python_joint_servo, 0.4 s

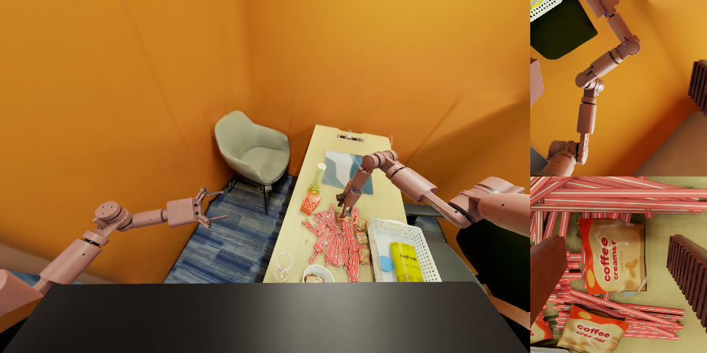R joints -52 62 66 -59 44 87 -64, 515 -381 58, 0 0 -100, 99 -14 0, 60. L joints -81 -85 94 -106 -101 58 -59, 408 140 284, 22 -98 0, 80 18 57, 81. Torso joints 188. Base. Camera 60 0 795, 69 0 -73, -1 -100 0
right.servo_j([-0.907, 1.091, 1.152, -1.027, 0.772, 1.517, -1.123])
right.gripper.move(0.060)
left.servo_j([-1.405, -1.488, 1.635, -1.843, -1.765, 1.016, -1.024])
left.gripper.move(0.081)
torso.move(0.188)
base.move(0.000, 0.000, 0.000)

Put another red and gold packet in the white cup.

right.servo_j([-0.914, 1.124, 1.153, -0.965, 0.747, 1.460, -1.141])
right.gripper.move(0.059)
